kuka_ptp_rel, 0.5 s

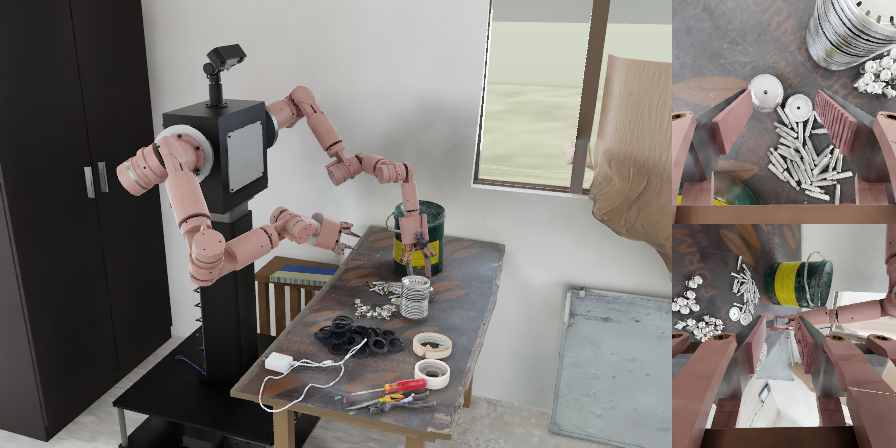R joints -56 55 49 -109 67 39 -103, 393 -37 246, 30 84 -46, 15 43 89, 27. L joints -135 -100 122 -59 -20 79 -5, 551 149 84, 21 -19 -96, -69 -72 -1, 57. Camera 939 -1676 929, -32 88 -34, 94 34 0

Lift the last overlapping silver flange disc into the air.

R: GRIP(27.9)
L: PTP_REL {A1 -2.83, A2 2.85, A3 3.74, A4 2.65, A5 -14.83, A6 1.69, A7 36.49}
L: GRIP(52.7)
